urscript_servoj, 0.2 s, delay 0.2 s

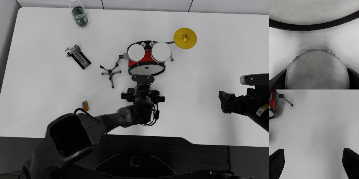R joints 10 60 -55 0 55 0, 268 -265 274, 57 11 -82, 16 -99 -2, 76. L joints -58 122 -72 51 36 -95, 323 -4 19, 50 -1 -87, -2 -100 0, 71. Camera 100 16 864, 27 2 -96, 6 -100 0
servoj([0.1754, 1.0506, -0.9601, 0.0001, 0.9605, 0.0006]) # right
rq_move(60) # right
servoj([-1.0188, 2.1320, -1.2510, 0.8899, 0.6206, -1.6577]) # left
rq_move(71) # left

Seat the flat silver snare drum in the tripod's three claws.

rq_move(61) # right
servoj([-1.0000, 1.8851, -1.1921, 0.7852, 0.7202, -1.5214]) # left
rq_move(176) # left
